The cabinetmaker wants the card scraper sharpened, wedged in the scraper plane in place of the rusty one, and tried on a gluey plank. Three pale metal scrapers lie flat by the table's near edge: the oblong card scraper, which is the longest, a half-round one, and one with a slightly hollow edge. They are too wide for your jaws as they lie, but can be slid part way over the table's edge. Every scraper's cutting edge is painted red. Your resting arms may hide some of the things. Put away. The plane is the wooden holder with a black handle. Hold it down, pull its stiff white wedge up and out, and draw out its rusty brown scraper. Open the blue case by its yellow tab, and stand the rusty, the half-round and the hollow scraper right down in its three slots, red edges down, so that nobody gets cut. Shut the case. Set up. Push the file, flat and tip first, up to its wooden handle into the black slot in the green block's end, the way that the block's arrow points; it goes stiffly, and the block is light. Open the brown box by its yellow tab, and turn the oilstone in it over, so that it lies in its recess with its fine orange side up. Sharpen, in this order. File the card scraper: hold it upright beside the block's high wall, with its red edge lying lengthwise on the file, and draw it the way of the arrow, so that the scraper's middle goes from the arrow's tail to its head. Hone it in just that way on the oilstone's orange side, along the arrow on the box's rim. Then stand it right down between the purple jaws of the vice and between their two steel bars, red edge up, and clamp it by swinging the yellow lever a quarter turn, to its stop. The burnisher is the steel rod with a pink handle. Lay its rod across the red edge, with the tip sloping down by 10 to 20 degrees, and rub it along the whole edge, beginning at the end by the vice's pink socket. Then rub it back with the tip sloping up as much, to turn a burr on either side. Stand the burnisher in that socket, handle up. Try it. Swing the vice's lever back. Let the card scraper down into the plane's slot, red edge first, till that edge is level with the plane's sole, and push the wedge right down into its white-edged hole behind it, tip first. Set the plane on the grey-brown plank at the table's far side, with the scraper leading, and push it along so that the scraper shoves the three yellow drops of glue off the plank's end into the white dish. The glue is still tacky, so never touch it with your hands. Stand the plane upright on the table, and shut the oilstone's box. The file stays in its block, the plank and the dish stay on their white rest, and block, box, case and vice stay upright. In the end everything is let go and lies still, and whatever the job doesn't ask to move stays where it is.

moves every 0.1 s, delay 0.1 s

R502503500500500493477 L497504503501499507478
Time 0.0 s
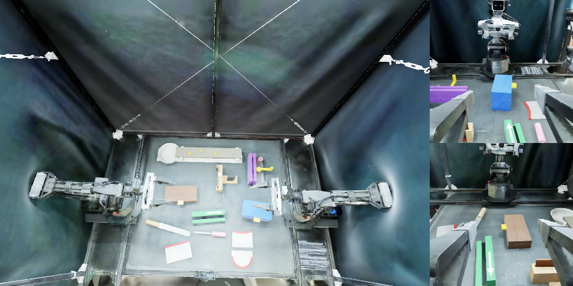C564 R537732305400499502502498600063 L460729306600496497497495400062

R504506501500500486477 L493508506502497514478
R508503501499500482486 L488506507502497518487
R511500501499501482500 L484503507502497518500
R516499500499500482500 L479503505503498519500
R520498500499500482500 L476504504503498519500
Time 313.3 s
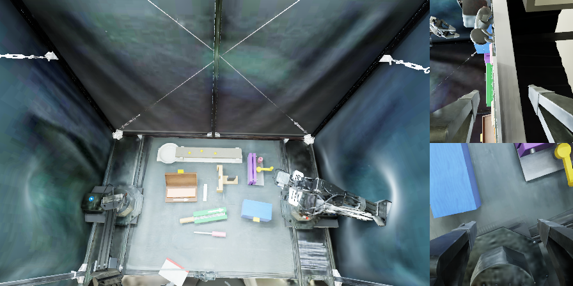C564 R578757318462591516535498594062 L454810220586501551498600502050

L504490507
L504490504
L505490502
L505490501498499498500
L505490501498499498500
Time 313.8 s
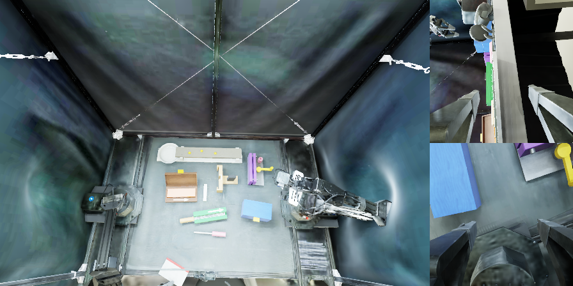C564 R578757318462591516535498594062 L454810222586501551498600502050

L504490502
L504490501
L504490501
L504490501
L504490501
L504490501
L504490501
L504490501
L505489501
L505487502
L506486502
L507485502
L505489501
L503494501
L502494500
L502494501
L502494501
L502494501
L502494501
L502494500
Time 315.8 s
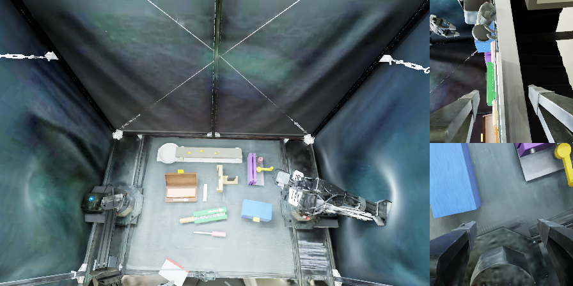C564 R578757318462591516535498594062 L455809222586501552498600501050

L502494500
L502495500
L502495500
L502495500
L502495500
L502495500
L502495500
L502496500
L502497500
L502497500
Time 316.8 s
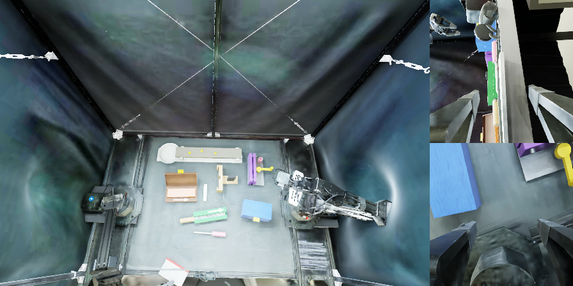C564 R578757318462591516535498594062 L455809222585501552499600501050

L502497500
L501497500
L501497500
L501498500
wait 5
L500500500500500500460
L500499500500500500460
L500500500500500500463
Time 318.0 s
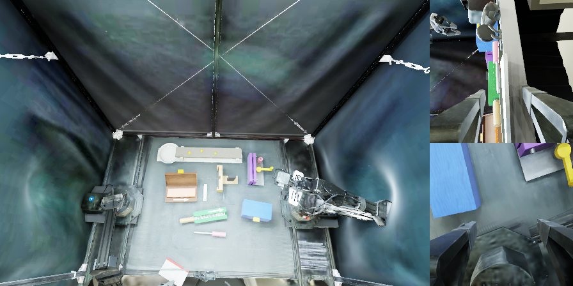C564 R578757318462591516535498594062 L455808222585501552499600500028

L500500500500500500482
hold
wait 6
L500481501
L500462502
L501451516
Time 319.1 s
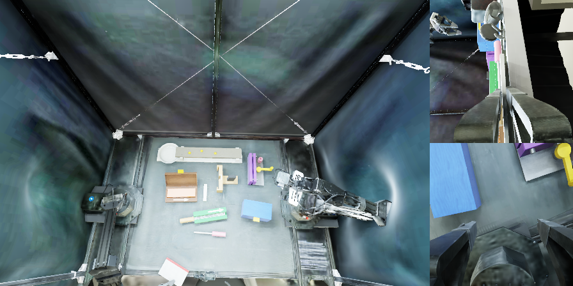C564 R578757318462591516535498594062 L455805222585501552499600500004

L501450530
L505455542499497502497
L508459547497495504497
L514468544495490508497
L518476538493486510497
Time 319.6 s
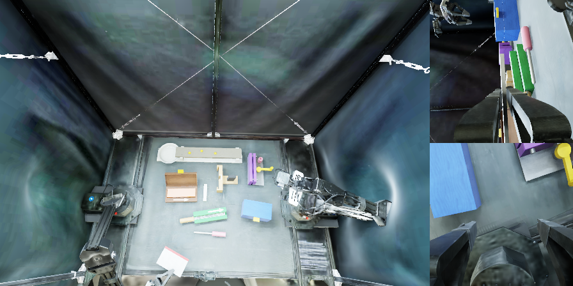C564 R578757318462591516535498594062 L457784236583505555497600496004

L519482533491484512497
L518483530490484513497
L517483527488485513497
L517481525486486512497
L517480524484488511497
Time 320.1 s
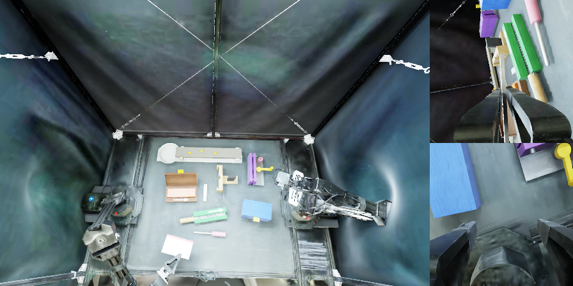C564 R578757318462591516535498594062 L464775251565527571482596480004

L516478524482490510497
L515478524481492509497
L515479523480493508497
L516482522479493506497
L517486522478493505497
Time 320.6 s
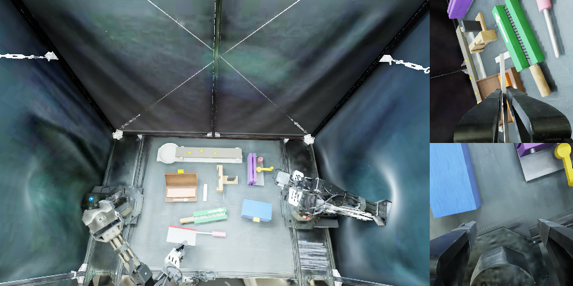C564 R578757318462591516535498594062 L470765263549554568474584452004

L518491521478494504497
L520495520478495503497
L521502518478495502497
L522507517478495502497
L523514517478495500497
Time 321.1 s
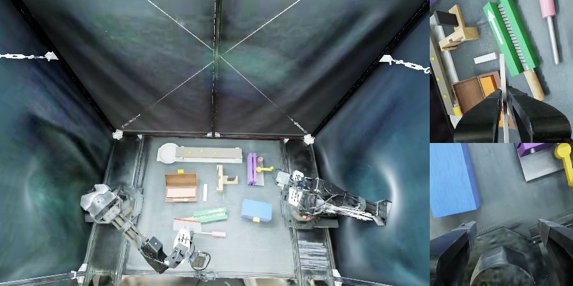C564 R578757318462591516535498594062 L477762274538577552478562425004

L523519516478495499497
L522524515479495497497
L521524515479494496497
L520522514480493494497
L519519514481492493497
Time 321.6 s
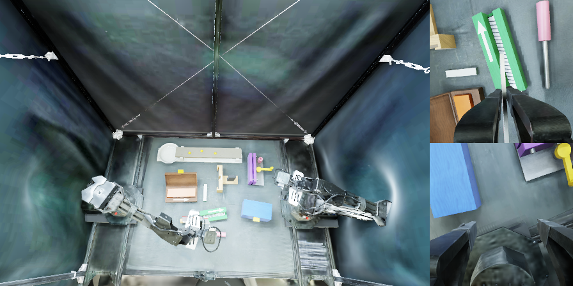C564 R578757318462591516535498594062 L486769282538588529489535407004

L519516514481491492497
L519514515482490491497
L514509509488494494497
L512507509490495494497
L511507507490495494497
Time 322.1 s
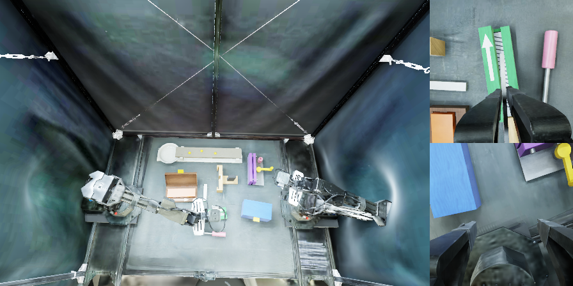C564 R578757318462591516535498594062 L492773289544588514506512401004

L512506508490494494497
L510506507493496496497
L507508502496498497497
L505510499
L504511498
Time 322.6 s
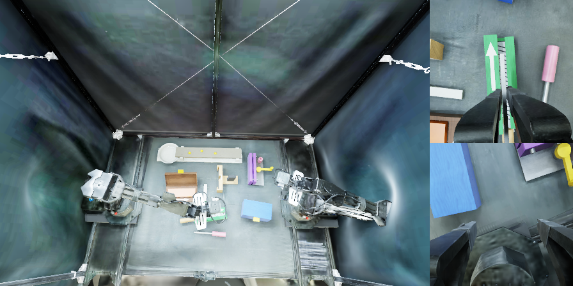C564 R578757318462591516535498594062 L495775293549587508514502401004

L505512499499501499497
L504514499498500500497
L504515500
L504514498
L504512498
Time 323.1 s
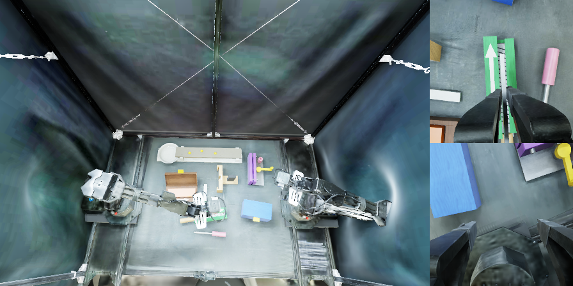C564 R578757318462591516535498594062 L496776293551586507515500401004

L503512497
L503512497
L503512497
L503512497
L503512497
L503512497
L503511497
L503511497
L502508498
L502504498
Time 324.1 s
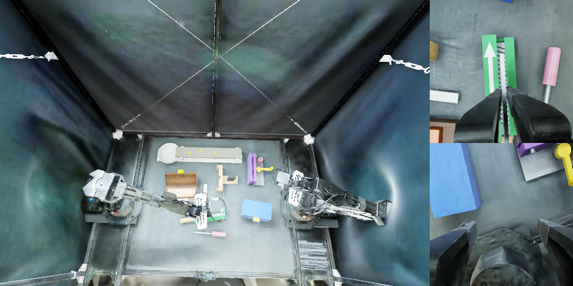C564 R578757318462591516535498594062 L496779293550586507515499401004

L502501499
hold
hold
hold
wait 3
L501498499
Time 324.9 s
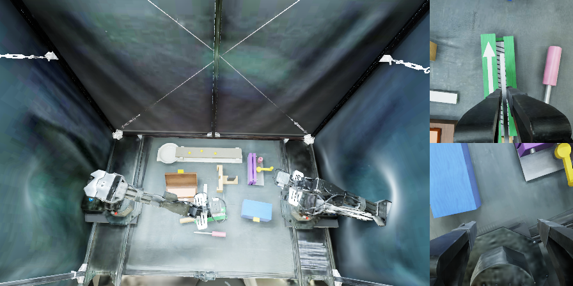C564 R578757318462591516535498594062 L496780293550586507514499401004

L501499499
hold
L501506500
L501512500
L500516501500499499497
L498518501
L497516501
L496511501
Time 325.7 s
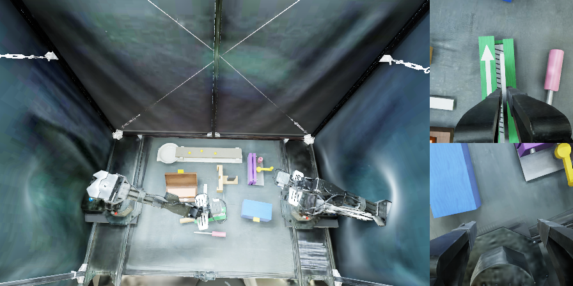C564 R578757318462591516535498594062 L497784293552585507515499401004

L496510501
L496510501
L496511501
L496513501
L496511501
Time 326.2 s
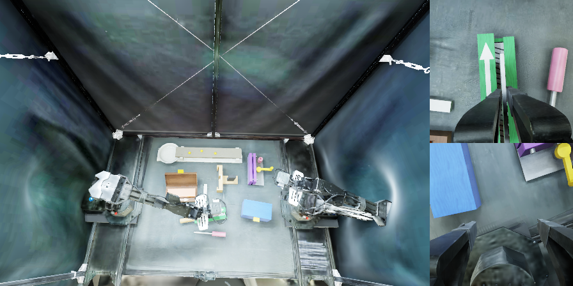C564 R578757318462591516535498594062 L497787293552585507514499401004

L496508501
L496506501
L496506501
L496506501
L495506501
L495505501
L495506501
L495506501
L495505501
L496505501
L496504501
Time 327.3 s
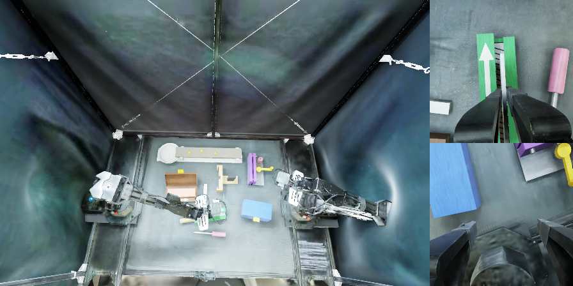C564 R578757318462591516535498594062 L498788293552585507514499401004

L496504501
L496505501
L496504501
L496504501
L496504501
L496504501
L496504501
L496504501
L496504501
L502505502
L508506503
L514507504
L516509505
L517508507
L517507507
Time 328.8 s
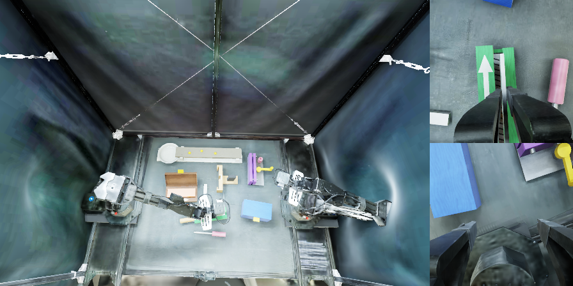C564 R578757318462591516535498594062 L503788293553585506514499401004

L517506507
L517506508
L517506507
L517506507
L517506508
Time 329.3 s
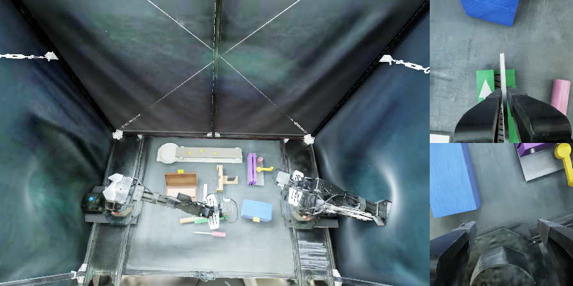C564 R578757318462591516535498594062 L511788294553585506514499401004

L517505508
L516505508
L514505507
L512504507
L508504506
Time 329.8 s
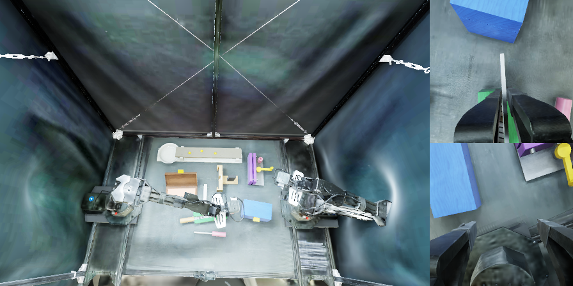C564 R578757318462591516535498594062 L518788295552585507514499401004

L507503506
L507503506
L508503506
L508503506
L507503506
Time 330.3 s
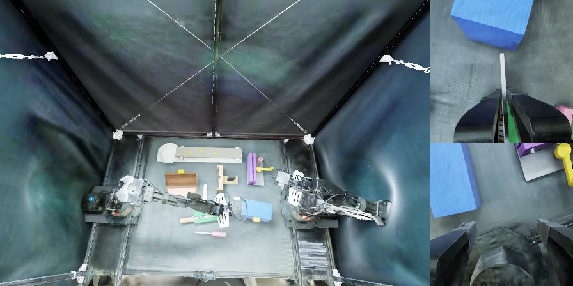C564 R578757318462591516535498594062 L521789296552585507515499401004

L505502505
L502502504
L502501504
L501501505
L501501505
L501501504
L501501504
L501501504
L501501504
L501501504
L501501504
L501501504
L501500504
L501486503
L500471502
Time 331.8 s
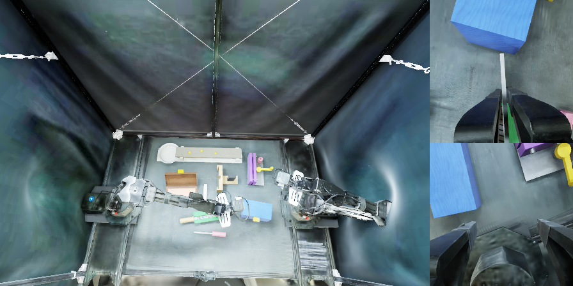C564 R578757318462591516535498594062 L522789296551586507515499401004

L492459508
L487447513499501498497
L479449518499502496497
L472460525499502497497
L469467525
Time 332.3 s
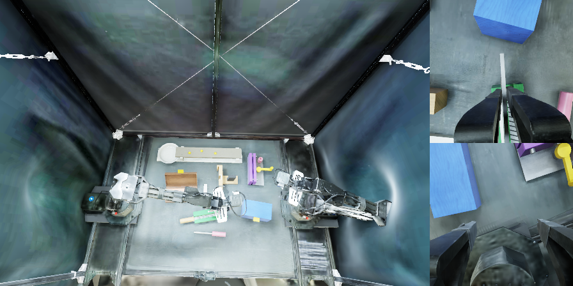C564 R578757318462591516535498594062 L515779301548588506513500401004

L478473516500501498497
L477475514500501498497
L471478513500503498497
L466477517499502498497
L474479514499501497497
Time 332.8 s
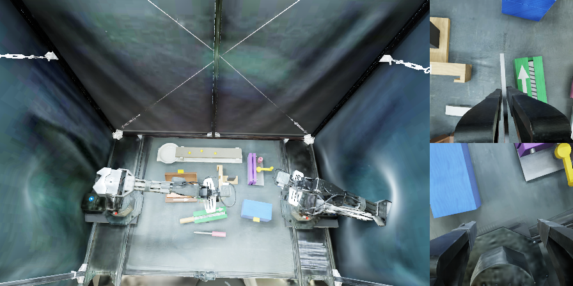C564 R578757318462591516535498594062 L503773310546588505511501401004

L473482513499501497497
L469483511499502497497
L464482513499502497497
L473485511
L471488509
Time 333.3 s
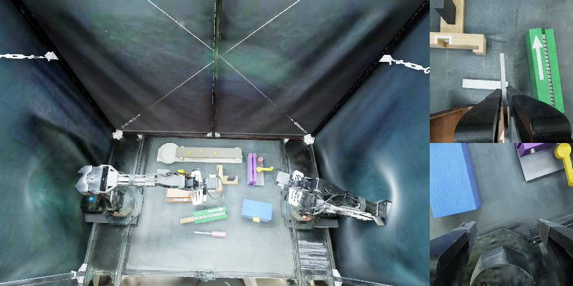C564 R578757318462591516535498594062 L489769316547588504509500400004

L467491507500502498497
L461492508500502498497
L471492507
L471495505500501497497
L467498504500502497497
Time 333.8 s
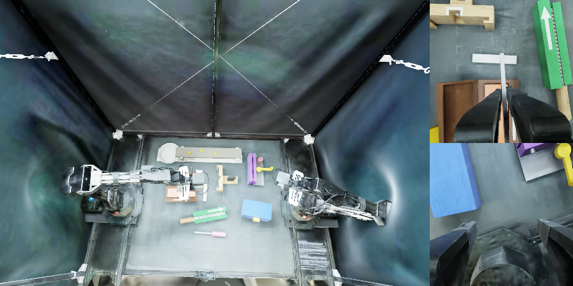C564 R578757318462591516535498594062 L475768320547588503507500400004

L461499504499502497497
L470499504
L471502501499501498497
L467505498
L464506499500502498497
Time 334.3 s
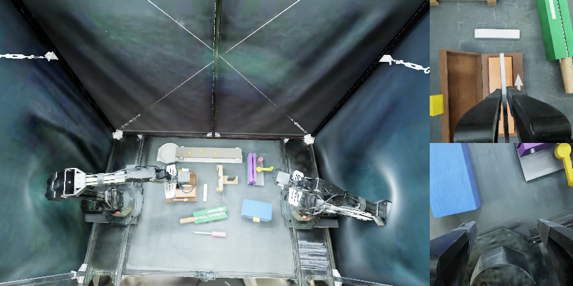C564 R578757318462591516535498594062 L460769322549587502504500400004

L471505499
L479510499
L484515498
L488515498499501499497
L491512498
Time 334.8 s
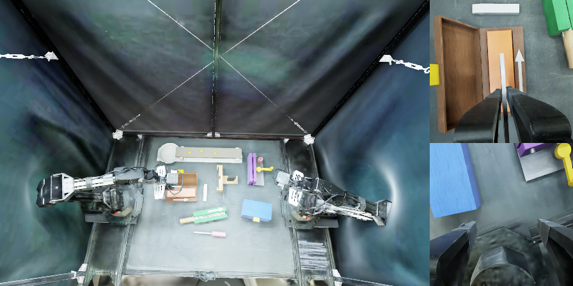C564 R578757318462591516535498594062 L449773322550587501502500400004

L495511498
L499510499
L500509499
L501509499
L501510499
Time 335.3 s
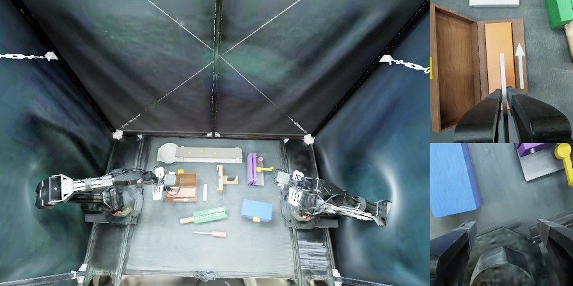C564 R578757318462591516535498594062 L447778322551586501502500400004

L501510499
L501508499
L501505499
L501503499
L501502499
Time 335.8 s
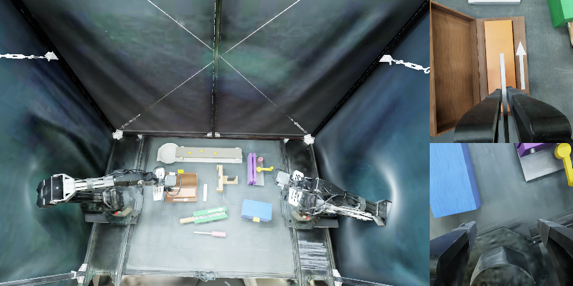C564 R578757318462591516535498594062 L447780322551586501502500400004

L501502499
L500502499
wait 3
L501505500
L501508500500500499497
L500510500
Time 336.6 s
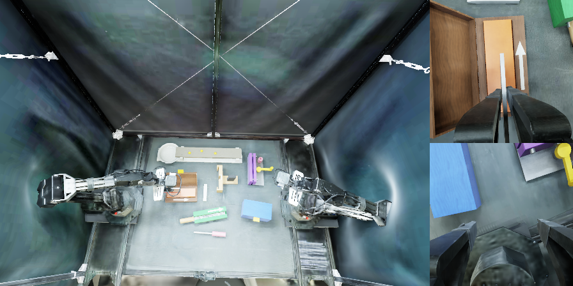C564 R578757318462591516535498594062 L447781322551586501501500400004

L501506500
L500507499
L501507500
L500509499
L500508499
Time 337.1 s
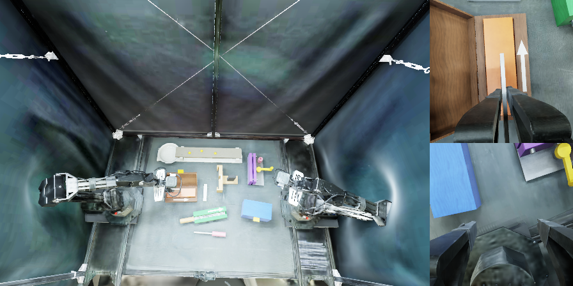C564 R578757318462591516535498594062 L447784322552585501502500400004

L499506499
L498505499
L498505498
L498504498
L497504498
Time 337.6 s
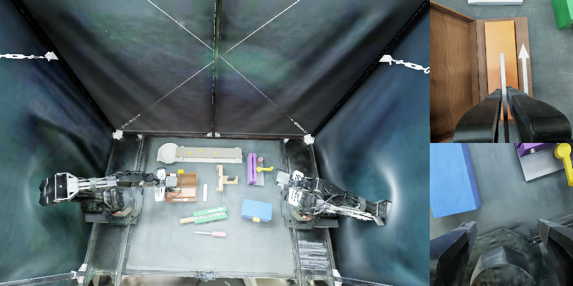C564 R578757318462591516535498594062 L448785322554584502502501400004

L497504498
L497504498
L497504498
L497504498
L497504498
L497504498
L497504498
L497504498
L504505498
L511506499
L516507499
L518507498
L518506498
L500500500500500500497
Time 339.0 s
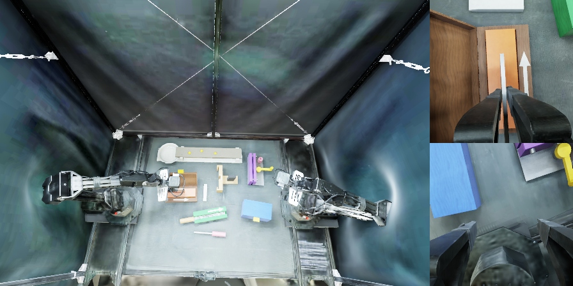C564 R578757318462591516535498594062 L452785323554584502503500400004

L500500500
L497499500
hold
hold
L500500500
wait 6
L505500500
L510501500
L515501500
